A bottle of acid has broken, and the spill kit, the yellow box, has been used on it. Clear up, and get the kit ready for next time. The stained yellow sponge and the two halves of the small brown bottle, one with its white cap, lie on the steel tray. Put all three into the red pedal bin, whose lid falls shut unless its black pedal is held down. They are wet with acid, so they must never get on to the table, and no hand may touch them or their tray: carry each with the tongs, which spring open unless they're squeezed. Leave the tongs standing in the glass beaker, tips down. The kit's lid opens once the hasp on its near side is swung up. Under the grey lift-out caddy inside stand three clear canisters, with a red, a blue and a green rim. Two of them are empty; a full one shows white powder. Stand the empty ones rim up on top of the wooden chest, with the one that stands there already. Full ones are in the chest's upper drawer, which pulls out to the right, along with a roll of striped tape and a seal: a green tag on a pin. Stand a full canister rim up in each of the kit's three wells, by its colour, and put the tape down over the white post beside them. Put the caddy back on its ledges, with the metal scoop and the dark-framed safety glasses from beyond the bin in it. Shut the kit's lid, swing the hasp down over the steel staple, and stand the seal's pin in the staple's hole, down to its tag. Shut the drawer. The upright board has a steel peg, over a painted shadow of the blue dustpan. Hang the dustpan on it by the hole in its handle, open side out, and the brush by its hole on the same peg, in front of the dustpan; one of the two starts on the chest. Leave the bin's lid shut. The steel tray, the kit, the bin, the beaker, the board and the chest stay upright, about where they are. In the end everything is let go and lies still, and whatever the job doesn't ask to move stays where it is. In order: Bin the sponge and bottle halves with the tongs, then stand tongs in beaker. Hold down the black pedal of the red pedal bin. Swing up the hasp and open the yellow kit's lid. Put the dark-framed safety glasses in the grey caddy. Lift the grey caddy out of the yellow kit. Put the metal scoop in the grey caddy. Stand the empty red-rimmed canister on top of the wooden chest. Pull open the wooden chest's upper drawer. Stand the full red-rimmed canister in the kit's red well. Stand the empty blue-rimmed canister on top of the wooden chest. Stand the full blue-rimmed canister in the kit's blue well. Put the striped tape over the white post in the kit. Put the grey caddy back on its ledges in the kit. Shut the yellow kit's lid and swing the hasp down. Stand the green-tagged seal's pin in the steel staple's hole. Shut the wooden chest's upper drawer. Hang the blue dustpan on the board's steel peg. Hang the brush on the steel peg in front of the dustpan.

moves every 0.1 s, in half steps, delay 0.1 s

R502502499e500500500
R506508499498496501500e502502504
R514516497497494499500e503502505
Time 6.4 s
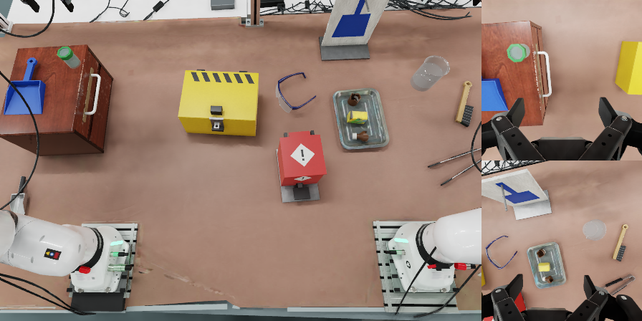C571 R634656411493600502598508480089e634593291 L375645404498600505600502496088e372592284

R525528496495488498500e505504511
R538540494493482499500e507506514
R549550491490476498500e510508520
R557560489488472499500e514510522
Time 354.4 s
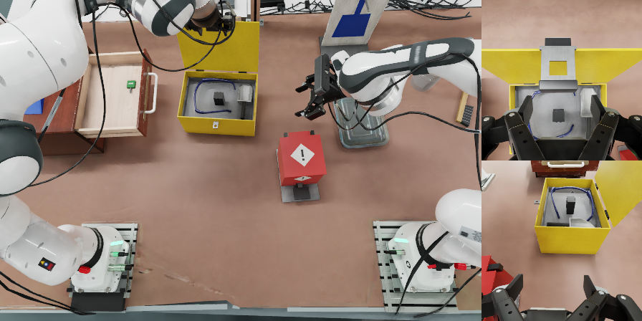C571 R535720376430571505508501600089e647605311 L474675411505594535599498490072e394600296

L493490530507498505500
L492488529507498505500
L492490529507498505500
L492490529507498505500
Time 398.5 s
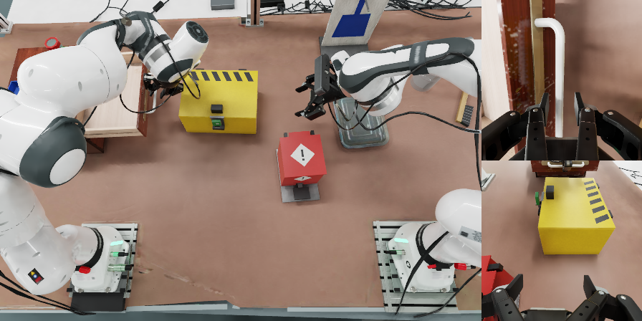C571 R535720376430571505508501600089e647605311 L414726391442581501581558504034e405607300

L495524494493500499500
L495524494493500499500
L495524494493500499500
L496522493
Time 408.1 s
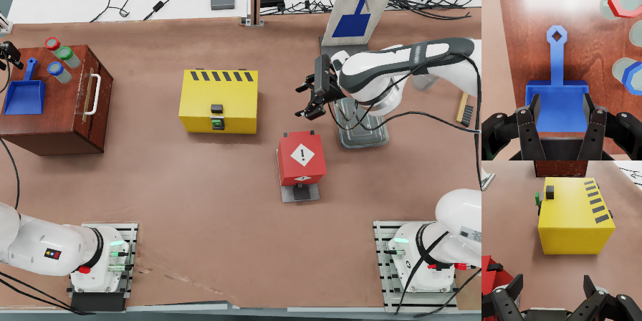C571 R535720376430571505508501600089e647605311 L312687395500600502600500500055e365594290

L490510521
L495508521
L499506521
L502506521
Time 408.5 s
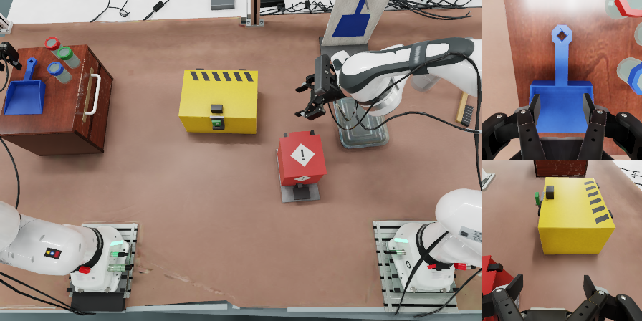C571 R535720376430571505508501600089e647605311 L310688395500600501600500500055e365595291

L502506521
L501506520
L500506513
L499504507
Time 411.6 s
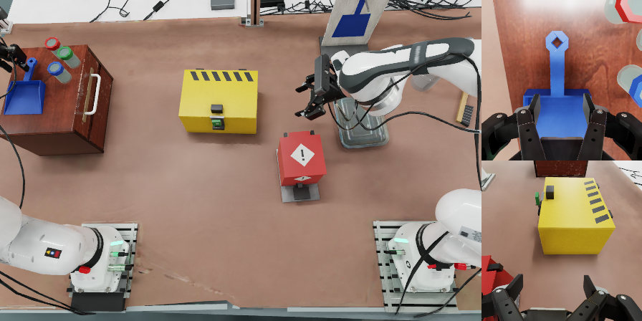C571 R535720376430571505508501600089e647605311 L312694397500600500600500500055e366596295

L487548513
L484544513
L484538513
L484534513
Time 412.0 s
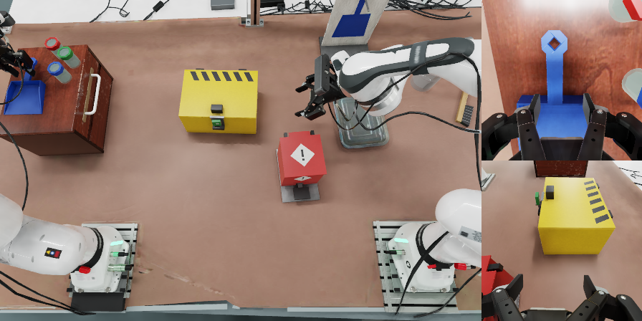C571 R535720376430571505508501600089e647605311 L313700397500600500600500500055e366597296

L486534512
L487534509
L485530510
L487528509
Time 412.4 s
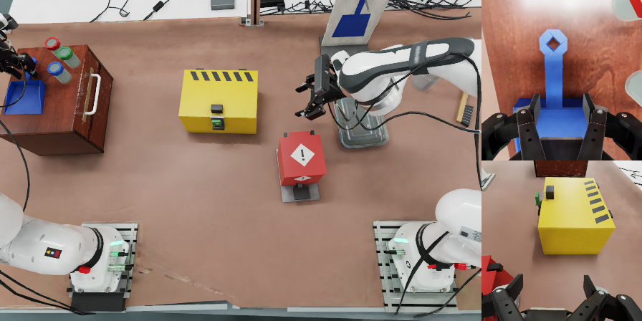C571 R535720376430571505508501600089e647605311 L313702397500600500600500500055e366597297

L487526509
L485524510
L485522510
L486520507
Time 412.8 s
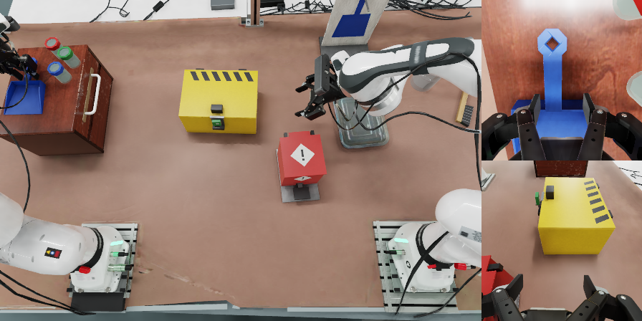C571 R535720376430571505508501600089e647605311 L313703397500600501600500500055e366597297

L485520510
L485518510
L485516510
L489510510
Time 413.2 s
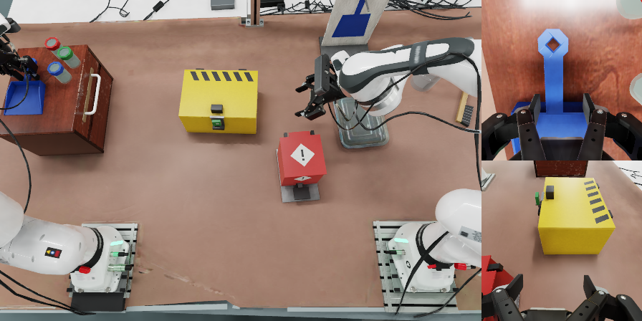C571 R535720376430571505508501600089e647605311 L312706397500600500600500500055e366598298

L494502510
L496494509500500500460
L497492508500500500460
L499492503500500500460
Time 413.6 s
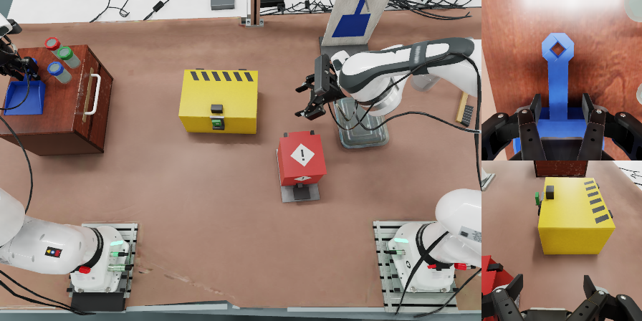C571 R535720376430571505508501600089e647605311 L311706398499600500600501500044e366599300

L501496497500500500465
L502500495499500498479
L502500495499500498479
L502500495499500498479
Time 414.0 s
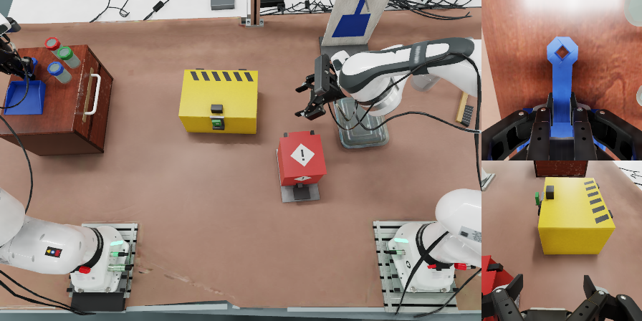C571 R535720376430571505508501600089e647605311 L311706398499600501600501500021e366599300

L504500496
L503500496
L503498496
L503498496
L503498496
L503498496
L504498498
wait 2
L502472499
L502444499
L500400500
L497364499
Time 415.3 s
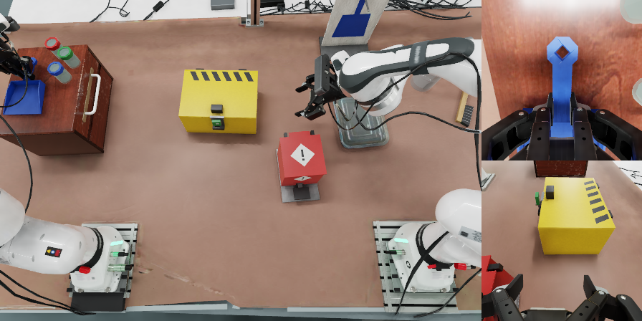C571 R535720376430571505508501600089e647605311 L312702398501600500600499499021e366598298

L500350496503498505490
L502350490500496509490
L529388486500490513490
L556424483499486516490
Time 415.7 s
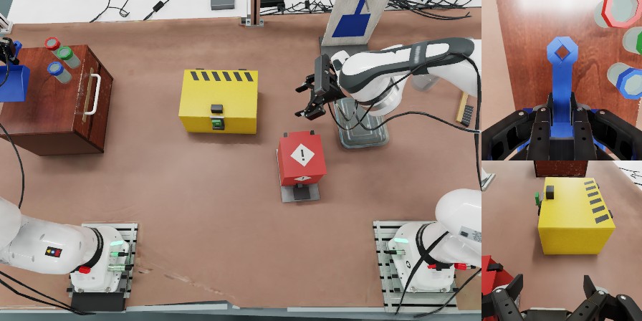C571 R535720376430571505508501600089e647605311 L313681398502600501600498500021e365595292

L555462488501486515490
L566492485501486515490
L571512477501484515490
L581522475502484517490
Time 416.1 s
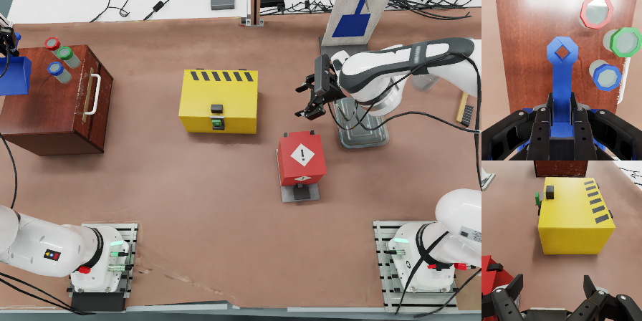C571 R535720376430571505508501600089e647605311 L323676397497600499600503506021e366593287

L564518481505488515490
L567516482507488514490
L569516481508486516490
L578518481509484518490
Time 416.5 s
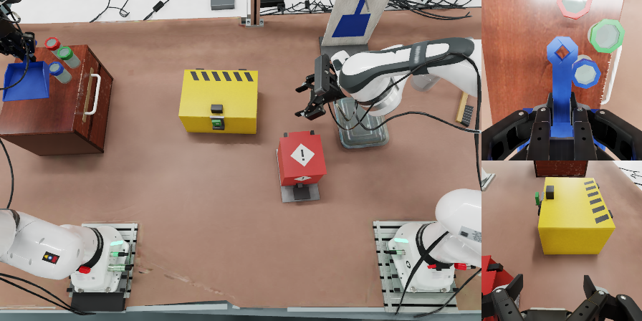C571 R535720376430571505508501600089e647605311 L334680395492600497599508513021e367591282

L566514485510488515490
L569516485510488515490
L571516484510486515490
L579520483511484517490
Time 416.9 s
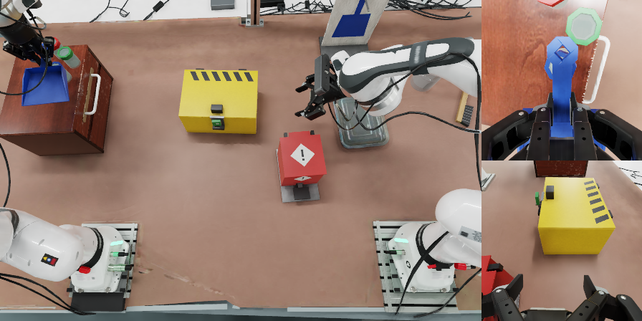C571 R535720376430571505508501600089e647605311 L346682392487599496597514520021e368591279

L563514488510488515490
L568514488510490515490
L568514488510488515490
L578518485511486517490
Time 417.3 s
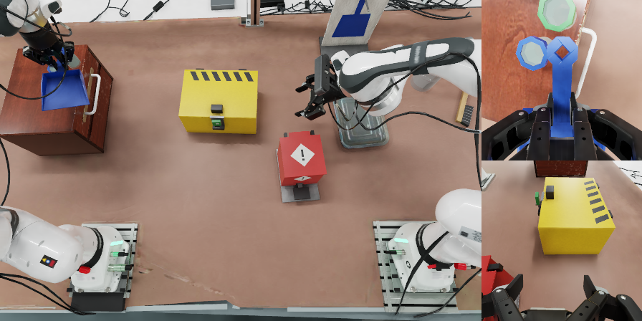C571 R535720376430571505508501600089e647605311 L357686390482598495595519526021e369590278

L562514489512490514490
L565514487512490514490
L567514486512488514490
L575516484513484516490
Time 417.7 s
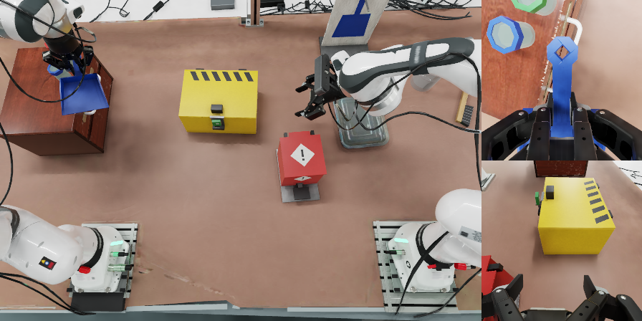C571 R535720376430571505508501600089e647605311 L369689388477597495592523532021e371590277

L561512487512488514490
L563514484509488513490
L564516481509486513490
L571520477509484513490
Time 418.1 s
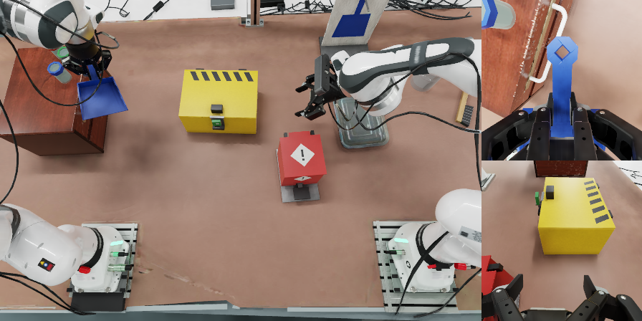C571 R535720376430571505508501600089e647605311 L381691385474596495588526539021e373590277

L556518483507488514490
L558520482506486512490
L560522481508484512490
L569526476508480512490
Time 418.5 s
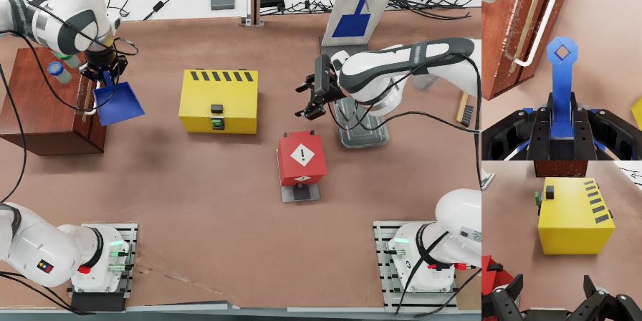C571 R535720376430571505508501600089e647605311 L391693381472596494584528546021e375590277

L557524480507484510490
L562526476506484508490
L566528471508482507490
L574530465507478505490
